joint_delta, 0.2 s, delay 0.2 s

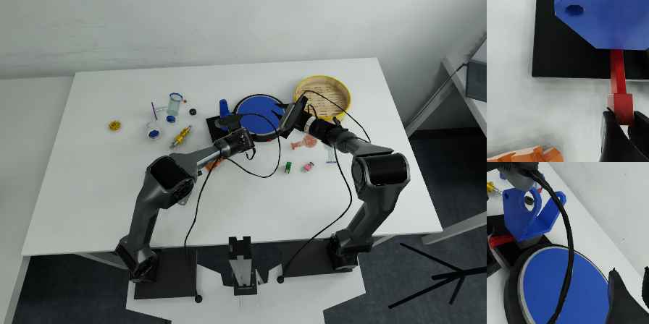R joints 2 101 -51 -60 -43 5, 440 -142 169, 72 63 -29, 67 -51 54, 20. L joints -47 124 -91 37 50 -83, 399 11 43, 50 12 -86, 24 -97 0, 14. Camera -144 -4 924, 46 -1 -89, -6 -100 -1

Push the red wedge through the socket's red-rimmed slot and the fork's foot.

R500500500500500500501 L522516474494493525486
